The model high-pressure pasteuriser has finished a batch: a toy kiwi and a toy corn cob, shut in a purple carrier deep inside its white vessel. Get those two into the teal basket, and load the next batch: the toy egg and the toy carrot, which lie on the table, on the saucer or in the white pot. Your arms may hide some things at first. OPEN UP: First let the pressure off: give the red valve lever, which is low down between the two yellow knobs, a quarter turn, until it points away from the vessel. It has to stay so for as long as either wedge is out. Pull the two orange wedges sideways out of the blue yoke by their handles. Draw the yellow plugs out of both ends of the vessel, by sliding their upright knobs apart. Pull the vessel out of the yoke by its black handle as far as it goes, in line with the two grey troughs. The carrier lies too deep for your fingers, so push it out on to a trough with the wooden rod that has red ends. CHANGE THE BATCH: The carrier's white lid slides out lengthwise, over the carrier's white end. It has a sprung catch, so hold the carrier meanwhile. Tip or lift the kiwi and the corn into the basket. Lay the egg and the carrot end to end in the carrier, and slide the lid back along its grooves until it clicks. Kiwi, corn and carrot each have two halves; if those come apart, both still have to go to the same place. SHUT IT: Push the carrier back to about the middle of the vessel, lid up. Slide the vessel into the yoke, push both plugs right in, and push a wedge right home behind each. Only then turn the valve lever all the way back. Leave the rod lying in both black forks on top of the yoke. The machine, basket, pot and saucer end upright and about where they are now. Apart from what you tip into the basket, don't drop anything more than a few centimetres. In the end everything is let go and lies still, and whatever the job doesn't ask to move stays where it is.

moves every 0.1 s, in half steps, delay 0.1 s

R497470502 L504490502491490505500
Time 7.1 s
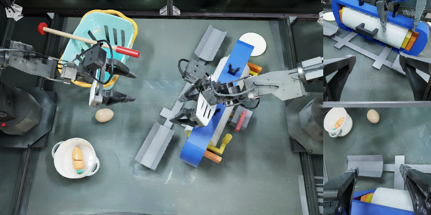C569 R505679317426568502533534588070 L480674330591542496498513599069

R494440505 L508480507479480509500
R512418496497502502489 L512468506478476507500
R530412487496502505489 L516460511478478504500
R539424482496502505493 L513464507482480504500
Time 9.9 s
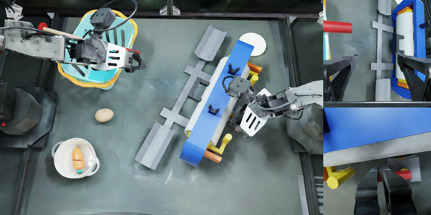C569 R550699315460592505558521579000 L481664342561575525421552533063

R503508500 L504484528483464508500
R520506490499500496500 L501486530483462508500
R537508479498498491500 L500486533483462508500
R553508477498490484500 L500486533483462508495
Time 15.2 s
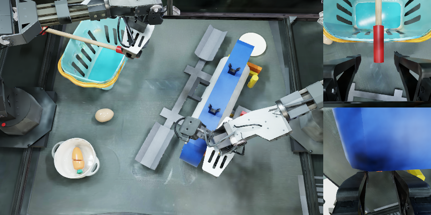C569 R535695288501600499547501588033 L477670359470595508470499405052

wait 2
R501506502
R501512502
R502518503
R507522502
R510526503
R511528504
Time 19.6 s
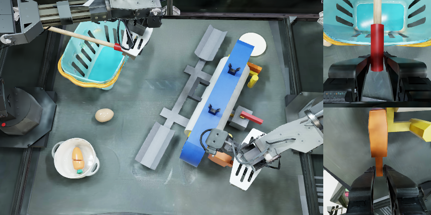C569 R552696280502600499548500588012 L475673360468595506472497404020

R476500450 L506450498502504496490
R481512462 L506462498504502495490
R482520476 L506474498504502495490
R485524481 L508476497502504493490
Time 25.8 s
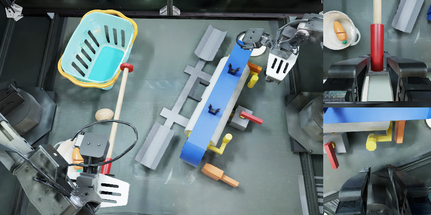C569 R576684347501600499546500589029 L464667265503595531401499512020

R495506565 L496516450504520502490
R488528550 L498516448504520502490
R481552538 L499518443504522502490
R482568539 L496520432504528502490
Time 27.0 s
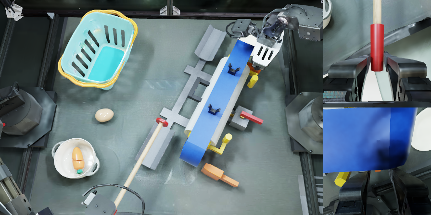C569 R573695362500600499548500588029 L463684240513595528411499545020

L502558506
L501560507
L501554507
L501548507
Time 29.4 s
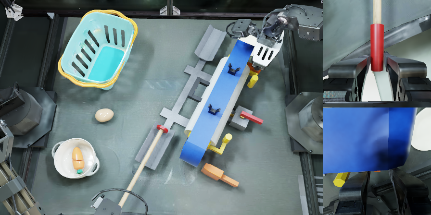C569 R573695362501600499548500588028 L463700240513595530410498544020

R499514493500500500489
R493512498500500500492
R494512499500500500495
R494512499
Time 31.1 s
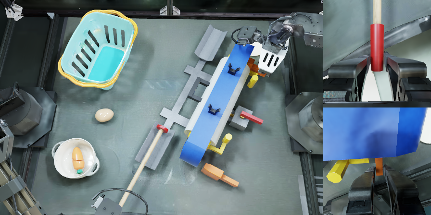C569 R579697358501600499548500588012 L463700240513595530410498544020

R568482467
R546488477
R520494490
R506498495
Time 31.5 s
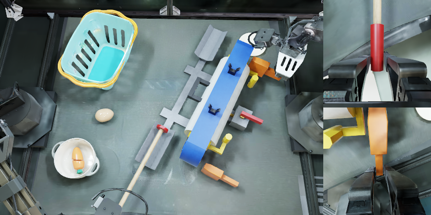C569 R588695354501600500548500588012 L463700240513595530410498544020

hold
R512502516
R523504536
R529508551
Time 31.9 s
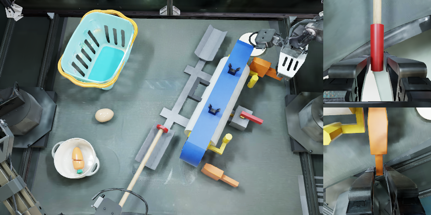C569 R590695354501600499547500588012 L463700240513595530410498544020

R525510552
R515506542
R505512526
R501518517
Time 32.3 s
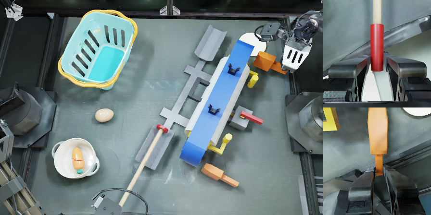C569 R595698361502600499548500588012 L463700240513595530410498544020

R497520512
R501520507
R502520503
R502518503
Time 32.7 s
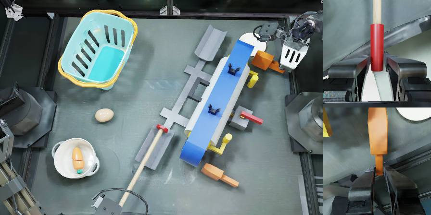C569 R595701363501600500548500588012 L463700240513595530410498544020

R502518503
R502518503
R503516500
R502508499
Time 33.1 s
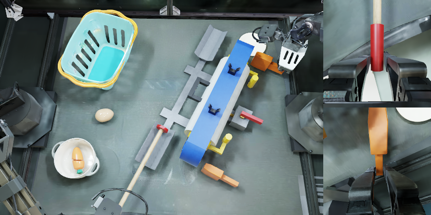C569 R595703364501600500548500588012 L463700240513595530410498544020

R502504499
hold
hold
R500502500498498501514
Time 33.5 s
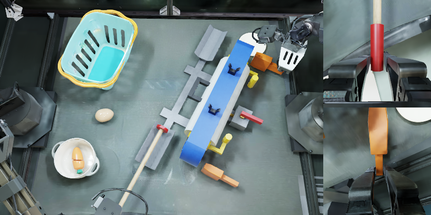C569 R595704364501600500548500588012 L463700240513595530410498544020

R500504500498498501513
R500502500500500500511
hold
R500472497
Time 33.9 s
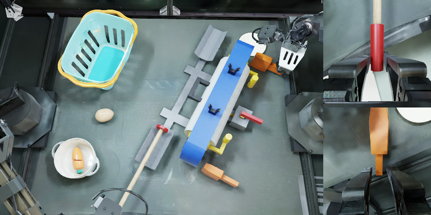C569 R595704364501600499547500588023 L463700240513595530410498544020

R502444496
R478428472
R453424453
R439448438
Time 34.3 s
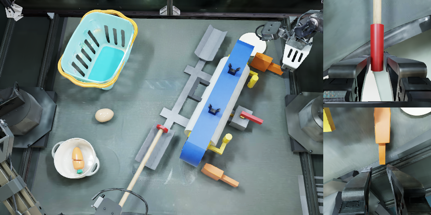C569 R594697360502600498549501587023 L463700240513595530410498544020

R438472437501494502500
R442486441
R443492440
R444494437
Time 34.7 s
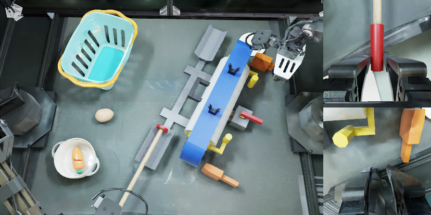C569 R585692349502600498548501587023 L463700240513595530410498544020

R444496437
R441496440
R433496443
R434494450
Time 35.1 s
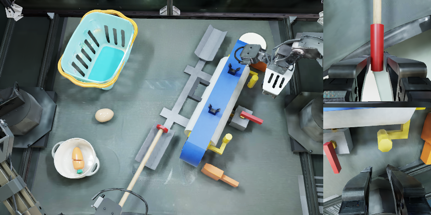C569 R576693338502600498548500587023 L463700240513595530410498544020

R427496471
R416496489
R429496500
R457494500
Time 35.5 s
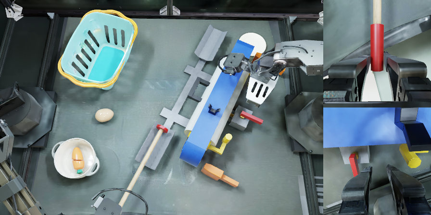C569 R565693333503600499548500588023 L463700240513595530410498544020

R477492500
R492492516
R503492530
R510492545
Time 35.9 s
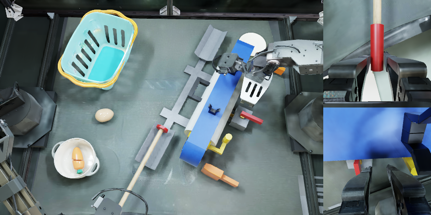C569 R562694334503600499547500588023 L463700240513595530410498544020

R515492552
R521494550
R522494548
R516496533
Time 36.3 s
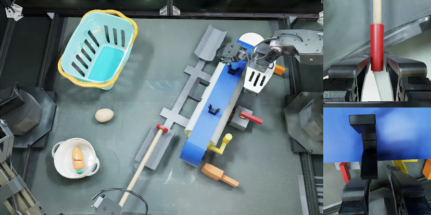C569 R565693342502600498547501589023 L463700240513595530410498544020

R508496519
R508498517
R508498517
R506496518
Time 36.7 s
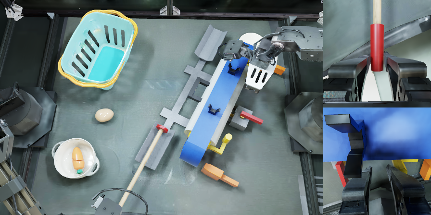C569 R566693343501600497546502589023 L463700240513595530410498544020

R506496518
R493496491
R479498463
R470496445
R462498428
R458496426
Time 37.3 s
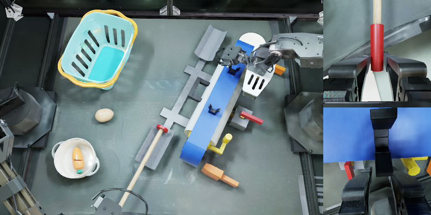C569 R563693337502600498549500587023 L463700240513595530410498544020

R456494428
R452492428
R451490427
R452492428
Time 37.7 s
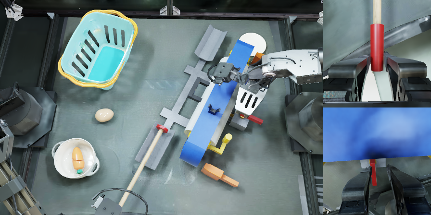C569 R557694323503600499548500587023 L463700240513595530410498544020

R455492429
R457492435
R464490450
R470490458
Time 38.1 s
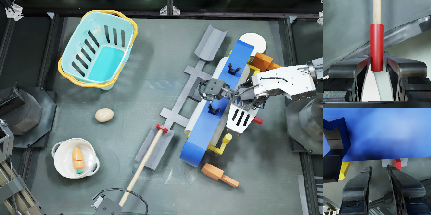C569 R552694313503600499548499588023 L463700240513595530410498544020

R472490464
R475492464
R482490474
R483488478
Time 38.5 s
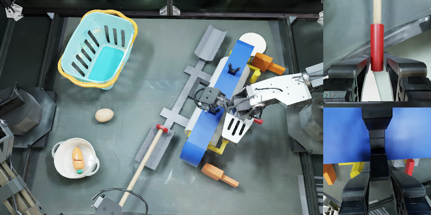C569 R549694308503600500548499588023 L463700240513595530410498544020

R482490476
R479490473499496506500
R479490473499498506500
R480490475
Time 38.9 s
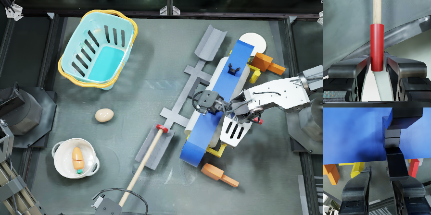C569 R547694306503600500548499588023 L463700240513595530410498544020

R479490473499498506500
R483490478498496504500
R487490483
R487490483499496506500
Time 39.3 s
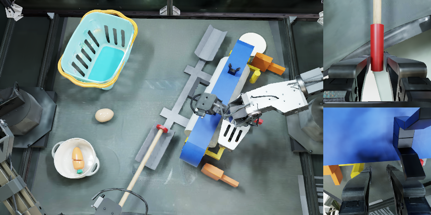C569 R546694304504600500548498588023 L463700240513595530410498544020

R487488483498498507500
R487490483498496507500
R487490483498496507500
R487488483498498507500
R487488483498496507500
R487490483498496507500
R502482509499498506500
R514472535498500507500
R514474535
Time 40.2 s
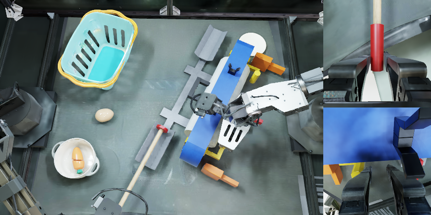C569 R547692304502600499547500588023 L463700240513595530410498544020

R524444547502516503500
R532414551504528502500
R527394558505536504500
R513392563505540504500
